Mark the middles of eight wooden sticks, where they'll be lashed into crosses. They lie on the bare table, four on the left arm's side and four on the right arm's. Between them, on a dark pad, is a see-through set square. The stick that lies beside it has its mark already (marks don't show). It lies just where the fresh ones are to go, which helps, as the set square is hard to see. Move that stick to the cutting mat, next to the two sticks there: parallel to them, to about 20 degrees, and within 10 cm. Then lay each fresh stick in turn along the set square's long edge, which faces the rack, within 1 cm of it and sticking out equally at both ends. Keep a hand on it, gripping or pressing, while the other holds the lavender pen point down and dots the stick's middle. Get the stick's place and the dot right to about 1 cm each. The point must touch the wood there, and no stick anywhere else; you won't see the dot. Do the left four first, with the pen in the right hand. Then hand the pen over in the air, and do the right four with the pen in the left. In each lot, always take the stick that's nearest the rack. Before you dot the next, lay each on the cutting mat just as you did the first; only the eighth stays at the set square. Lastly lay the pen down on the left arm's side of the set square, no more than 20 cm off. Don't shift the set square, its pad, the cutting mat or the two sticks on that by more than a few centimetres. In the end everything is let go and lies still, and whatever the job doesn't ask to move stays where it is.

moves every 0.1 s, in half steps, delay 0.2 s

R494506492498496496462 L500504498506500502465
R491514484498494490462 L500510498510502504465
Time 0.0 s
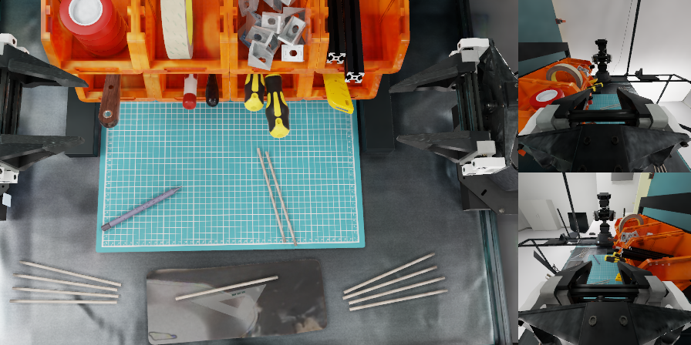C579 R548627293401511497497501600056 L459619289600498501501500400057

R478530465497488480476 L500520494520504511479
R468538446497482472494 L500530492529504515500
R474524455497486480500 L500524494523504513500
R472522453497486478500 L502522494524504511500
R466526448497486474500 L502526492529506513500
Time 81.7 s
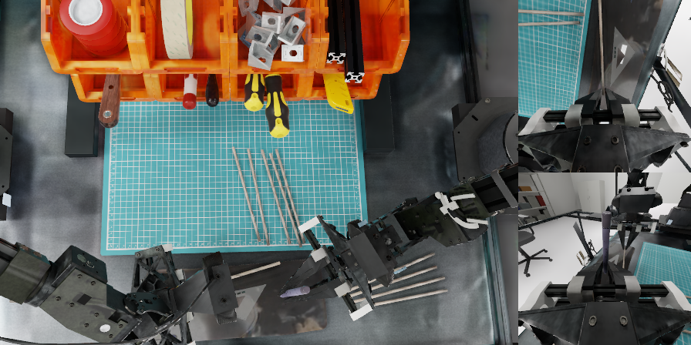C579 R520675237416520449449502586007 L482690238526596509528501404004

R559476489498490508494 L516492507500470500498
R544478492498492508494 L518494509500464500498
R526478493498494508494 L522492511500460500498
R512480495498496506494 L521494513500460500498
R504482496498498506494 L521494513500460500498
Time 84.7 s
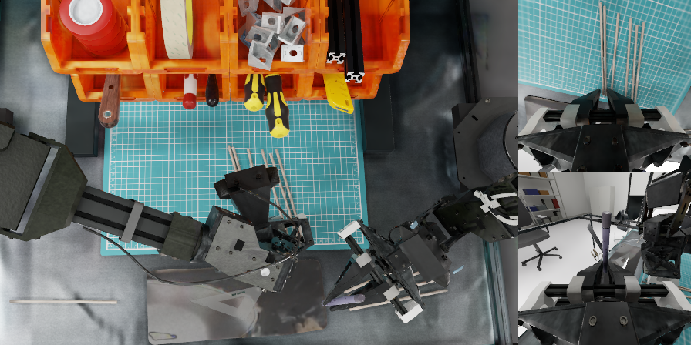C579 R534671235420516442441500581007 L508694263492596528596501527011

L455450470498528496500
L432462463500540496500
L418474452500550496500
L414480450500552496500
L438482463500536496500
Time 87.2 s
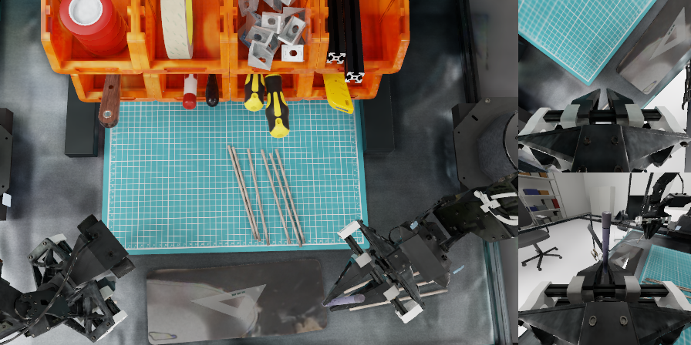C579 R534671235420516442441500581007 L452687245526595520566498425011

L435502483502536500500
L431502481502538500500
L423504484504542500500
L435504485504536500500
L431506485504536500500
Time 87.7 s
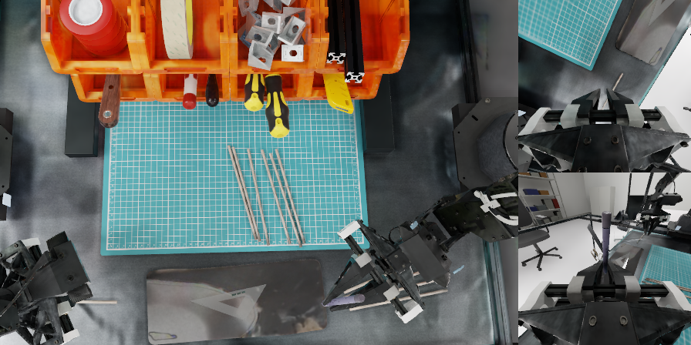C579 R534671235420516442441500581007 L438687240532594512543497410011

L425506486504540500500
L434504489504534500500
L436506489504534500500
L440506493506532500500
L438508491506532500500
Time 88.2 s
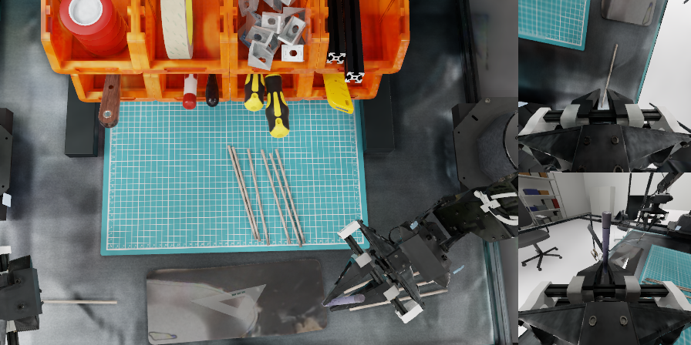C579 R534671235420516442441500581007 L426687236535594505521497402011

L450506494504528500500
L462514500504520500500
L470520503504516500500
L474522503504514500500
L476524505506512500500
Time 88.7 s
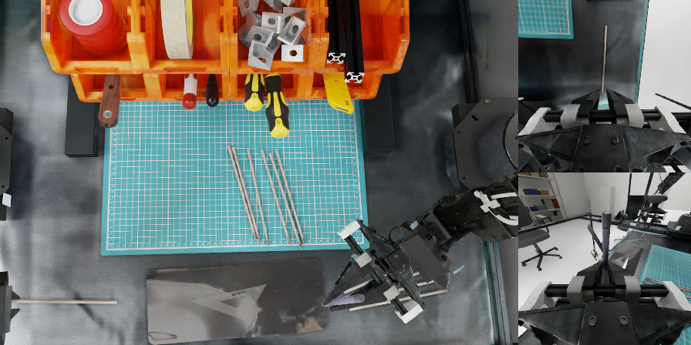C579 R534671235420516442441500581007 L418688233536593499504498400011

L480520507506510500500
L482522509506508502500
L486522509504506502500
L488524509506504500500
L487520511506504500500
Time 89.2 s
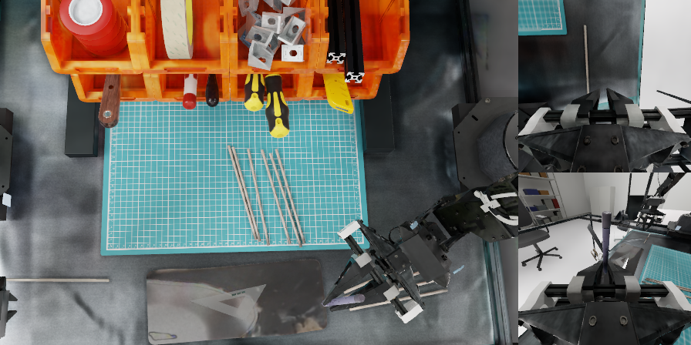C579 R534671235420516442441500581007 L416690232536593498500498400011

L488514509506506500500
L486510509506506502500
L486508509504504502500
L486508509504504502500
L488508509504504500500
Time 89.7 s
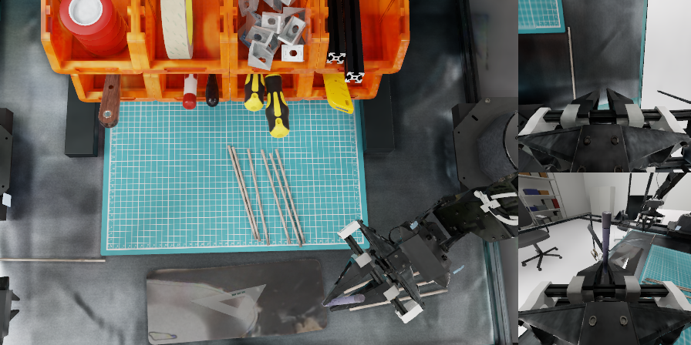C579 R534671235420516442441500581007 L416692232536593498500498400011

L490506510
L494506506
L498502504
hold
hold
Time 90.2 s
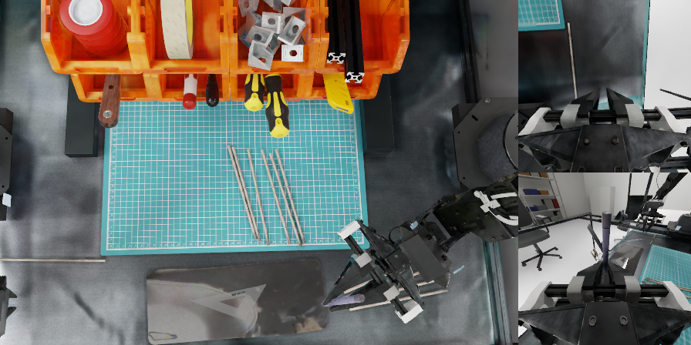C579 R534671235420516442441500581007 L414693233535594499498499400011

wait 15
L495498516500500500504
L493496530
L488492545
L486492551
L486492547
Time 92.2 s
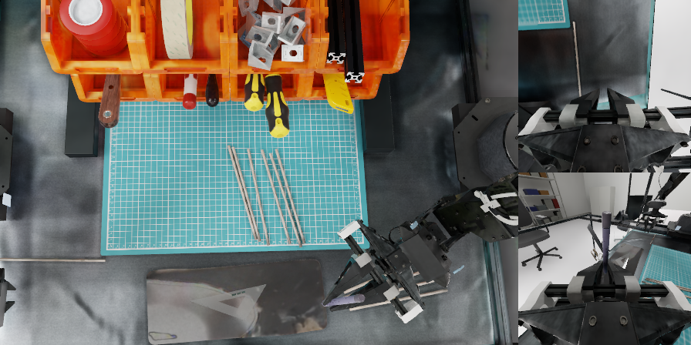C579 R534671235420516442441500581007 L413693237535593499498500400014

L488494539
L490496534
L493498520
L495502516
L495504516
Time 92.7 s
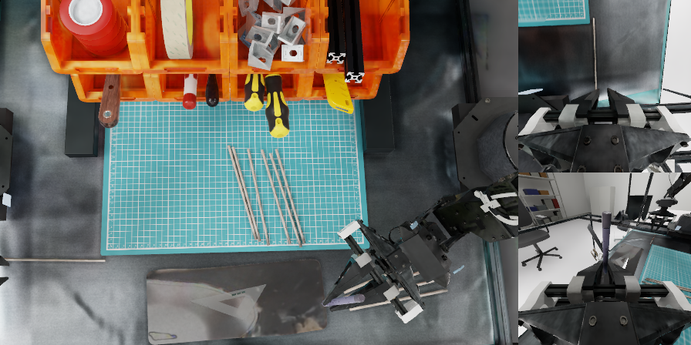C579 R534671235420516442441500581007 L411691246536593499499499400014

L493506518
L493506518
L493510514
L496514506
L498512504
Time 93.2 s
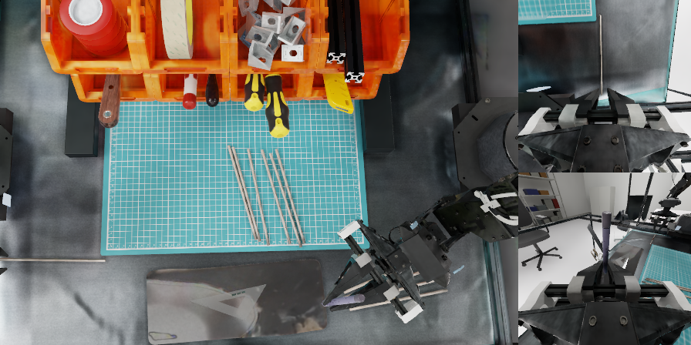C579 R534671235420516442441500581007 L410692249536593499499499400014

L498508502
L500506502
L500504502
L500504504
L498504504
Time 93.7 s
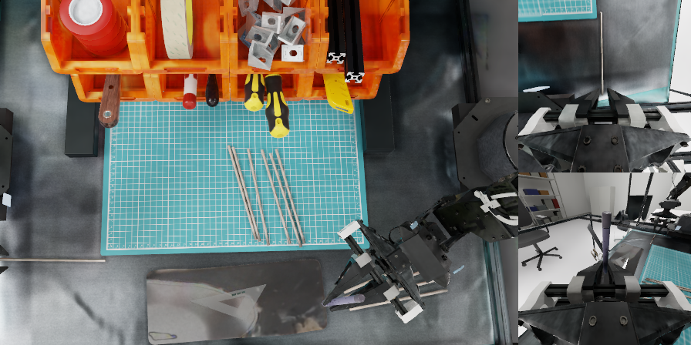C579 R534671235420516442441500581007 L409693250536593498498499400014

hold
hold
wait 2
L500506502
L498510502
L500510502
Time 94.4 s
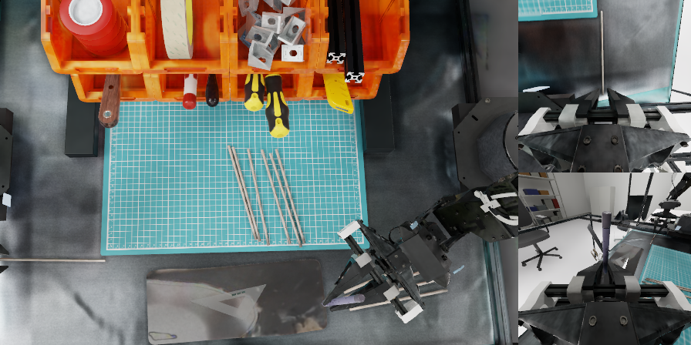C579 R534671235420516442441500581007 L409694250535594499499500400014

L500508500
L500506500
L500506500
L500504500
hold
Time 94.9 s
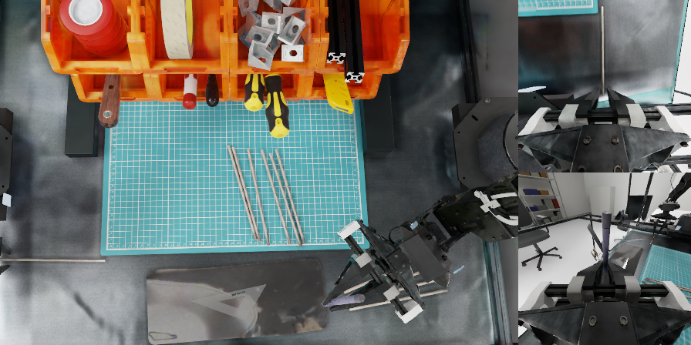C579 R534671235420516442441500581007 L409695250535594499499499400014

L502502500502500500486
L500502500502500500486
L500502500500500500495
hold
L500488500
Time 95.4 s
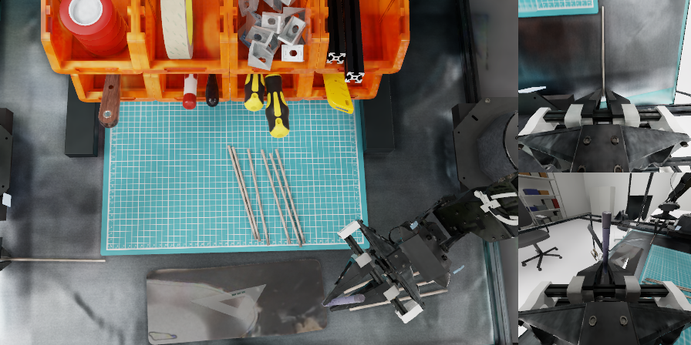C579 R534671235420516442441500581007 L409696250536593499499500400004

L500474498
L514462495500498502498
L529456489
L555466483498490502498
L573480479496488502498
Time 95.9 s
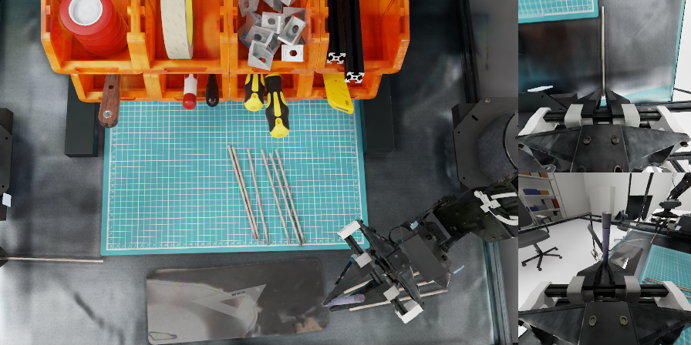C579 R534671235420516442441500581007 L410692251535594500497501400004

L577488478496490500498
L581490476496492500498
L583490474498494500498
L589490472496490502498
L563490477496492500498
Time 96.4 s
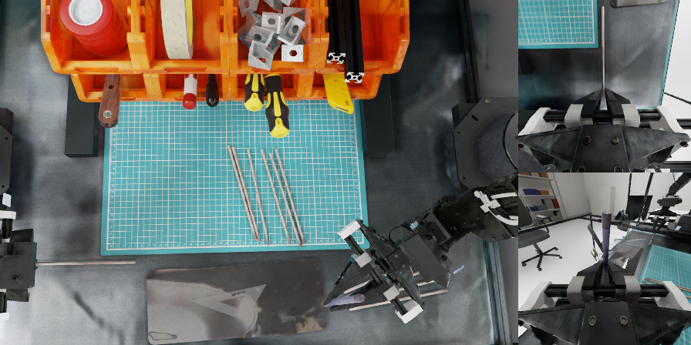C579 R534671235420516442441500581007 L424689248533594502503502400004

R492498502 L563490479496492500498
R484502501502502500494 L573490475
R476500503500504500494 L589488476496492500498
R478500503 L565488481496494498498
R462504508500508500494 L565488481496494498498
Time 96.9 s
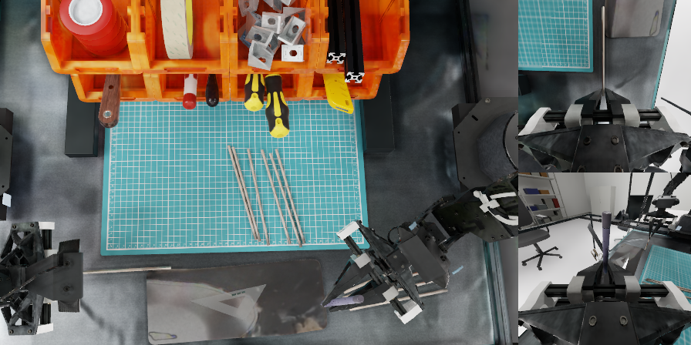C579 R534671234420517442441500581007 L437689245531595504506502400004

R445508509502510500494 L575486478496494498498
R433508511500510498494 L591486476496492500498
R451506510500508500494 L569486483496492498498
R451508510500508500494 L567486483496492498498
R442508507500510500494 L577484480496494498498
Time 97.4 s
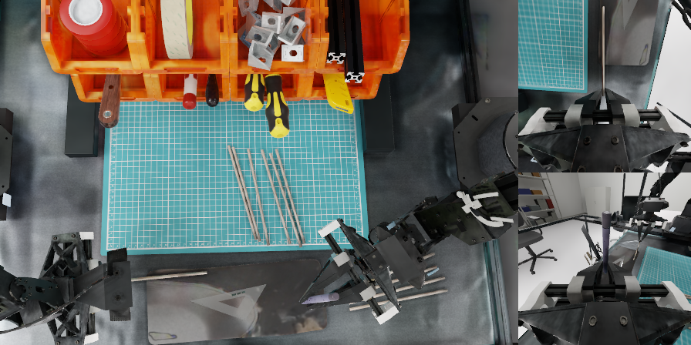C579 R525671236417516446445500584007 L453689241530595505511502401004

R429508513500512498494 L591482478496494498498
R447506510500508498494 L569482485496494498498
R443504511500510500494 L569482483496494498498
R434504509500510500494 L579482480496494498498
R427504513500510500494 L585480480496492498498
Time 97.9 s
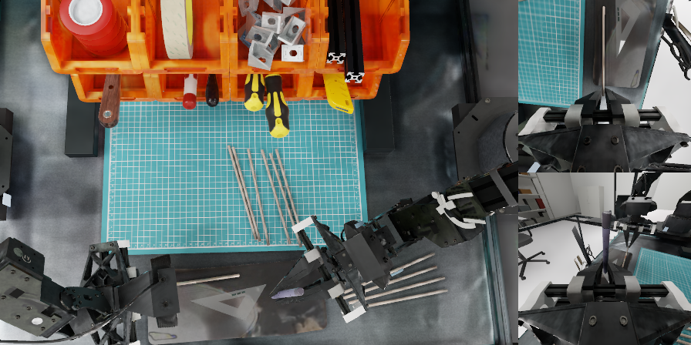C579 R515672237414516451450500587007 L465689239528596506515502401004

R431504515500512500494 L571490485496492496498
R437504513500510500494 L555496489496496496498
R452502508500508500494 L541494490496498496498
R468502506 L530494493494498494498
R478502505 L522498495496500494498
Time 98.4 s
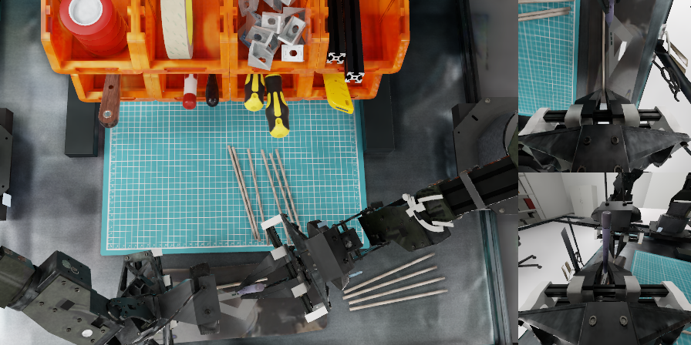C579 R502673239412517457456500590007 L476691236526596508519503402004

R486510503 L518494495496500494498
R488514503 L516488497496498496498
R492516504 L516482497496498496498
R490512504 L516482497496498496498
R490506504 L516480497496498494498
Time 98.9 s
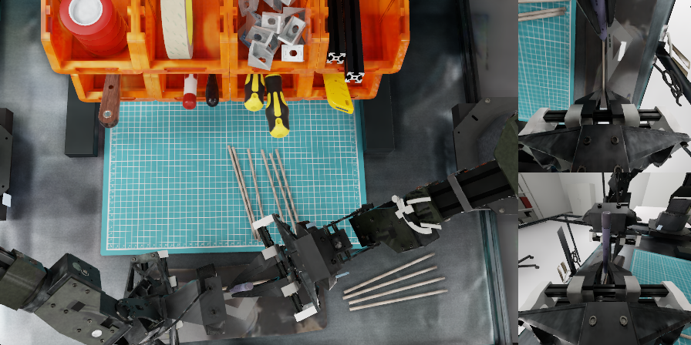C579 R499676239411518458457500590007 L478694236526596507518502402004

R490506504 L516480497496498494498
R492510502 L514482497496500496498
R492508502 L512484499
R492502502 L508488498
R490496502 L504488496
